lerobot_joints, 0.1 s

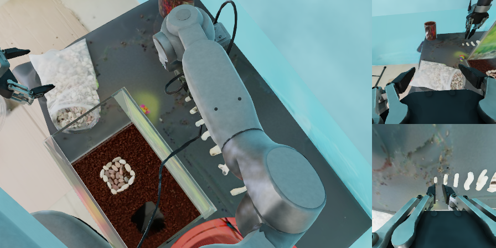R joints -3 85 -58 60 147 -12 73, 484 64 57, 0 -1 -100, -31 -95 1, 20. L joints 121 -50 -42 -113 -33 -1 7, 299 335 137, 79 -20 -58, -25 -97 0, 100. Camera 145 -198 1096, 25 20 -95, 63 -78 0
{"right_j1.pos": -3.0, "right_j2.pos": 85.4, "right_j3.pos": -58.5, "right_j4.pos": 59.6, "right_j5.pos": 146.9, "right_j6.pos": -11.8, "right_j7.pos": 72.5, "right_grip.pos": 20, "left_j1.pos": 120.5, "left_j2.pos": -50.3, "left_j3.pos": -42.3, "left_j4.pos": -112.8, "left_j5.pos": -32.7, "left_j6.pos": -0.9, "left_j7.pos": 7.5, "left_grip.pos": 100}

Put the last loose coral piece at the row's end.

{"right_j1.pos": -0.6, "right_j2.pos": 79.7, "right_j3.pos": -56.6, "right_j4.pos": 70.6, "right_j5.pos": 149.2, "right_j6.pos": -9.0, "right_j7.pos": 77.5, "right_grip.pos": 20, "left_j1.pos": 120.5, "left_j2.pos": -50.3, "left_j3.pos": -42.3, "left_j4.pos": -112.8, "left_j5.pos": -32.7, "left_j6.pos": -0.9, "left_j7.pos": 7.5, "left_grip.pos": 100}
